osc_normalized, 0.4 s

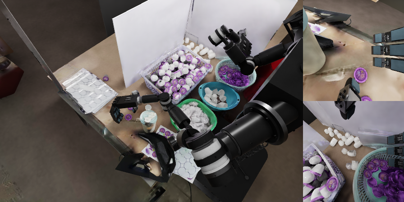R 347 -462 246, 79 2 -61, 61 -1 79, 114, tips -112 -40 144, -161 -173 131, -136 -196 130, -110 -214 123. L 558 355 74, -42 15 -89, 26 96 4, 65, tips -112 56 137, -124 131 137, -98 149 137, -75 170 129. Camera 53 681 1208, 35 -38 -86, -74 -68 0

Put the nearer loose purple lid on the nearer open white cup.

[0.000, 0.000, 0.000, 0.000, 0.000, 0.000, -1.00, 0.000, 0.000, 0.000, 0.000, 0.000, 0.000, 0.000, 0.000, 0.000, 0.000, 0.000, 0.000, 0.006, 0.009, -0.069, -0.011, -0.007, 0.043, -0.16, 0.000, 0.000, 0.000, -0.013, 0.015, 0.000, -0.009, 0.012, 0.001, -0.011, 0.015, 0.001]
